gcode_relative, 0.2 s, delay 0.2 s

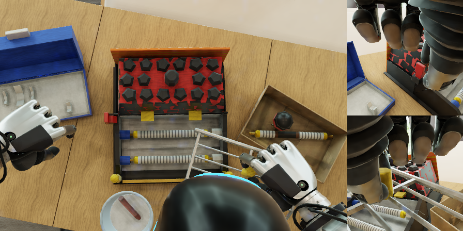R 191 -114 177, -3 44 -90, -82 -53 -23, 16, tips -10 -91 134, -11 -119 136, 0 -89 87, 13 -92 84, 29 -94 79. L 185 196 178, -3 -30 -95, 85 -51 13, 22, tips -7 86 142, -9 121 144, 3 86 87, 16 91 87, 32 92 84. Camera 149 27 879, 16 0 -99, 18 -98 3

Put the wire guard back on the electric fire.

T1 G91 G1 X16.1 Y30.5 Z8.8 A-3.6 B-3.7 C6.7 S0.0
T2 G91 G1 X0.0 Y0.0 Z0.0 A0.0 B0.0 C0.0 S20.4
